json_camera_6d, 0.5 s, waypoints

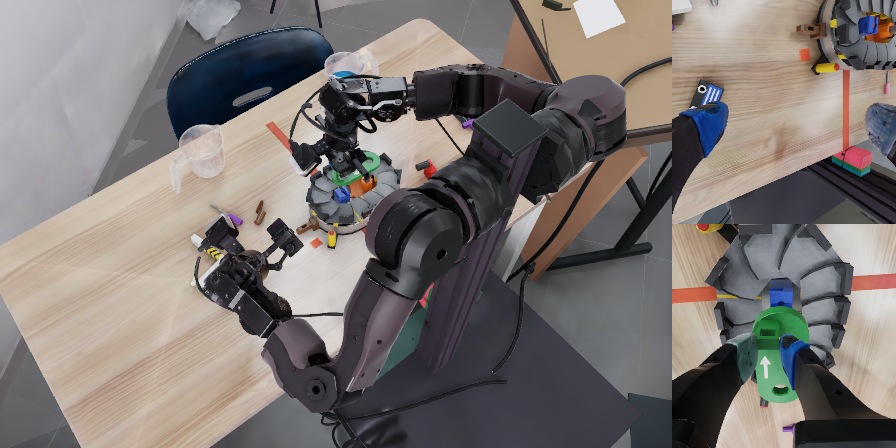R 11 -99 1204, 1 53 85, -54 -71 45, 14. L -117 55 1087, 17 -14 98, 72 -66 -22, 92. Camera 1105, 0 -53 -85
{"right": {"position": [0.011, -0.099, 1.204], "rotation": [-0.841, 0.463, -0.281, -0.541, -0.712, 0.448], "gripper": 0.014}, "left": {"position": [-0.117, 0.055, 1.087], "rotation": [-0.669, -0.743, 0.015, 0.723, -0.655, -0.220], "gripper": 0.092}}

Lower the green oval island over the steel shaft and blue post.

{"right": {"position": [0.009, -0.096, 1.208], "rotation": [-0.836, 0.472, -0.281, -0.549, -0.707, 0.445], "gripper": 0.000}, "left": {"position": [-0.117, 0.055, 1.087], "rotation": [-0.669, -0.743, 0.014, 0.723, -0.655, -0.220], "gripper": 0.093}}
